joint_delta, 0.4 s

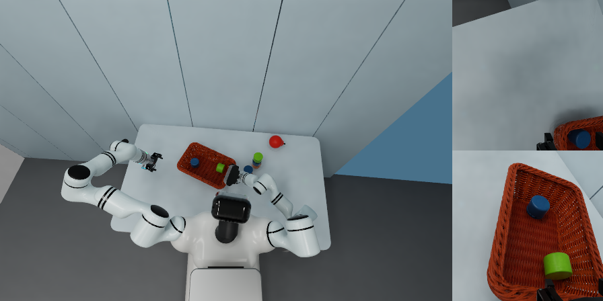R joints 23 115 -124 -96 21 55 -27, 370 0 131, 46 45 -76, 88 -33 34, 61. L joints -38 -33 -31 -94 -113 40 104, 350 369 233, 27 -13 -96, 86 -41 30, 61. Camera -123 7 1336, 46 1 -89, 6 -100 2

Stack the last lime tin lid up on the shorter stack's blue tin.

R551545508647501415485501 L500500500500500500500501
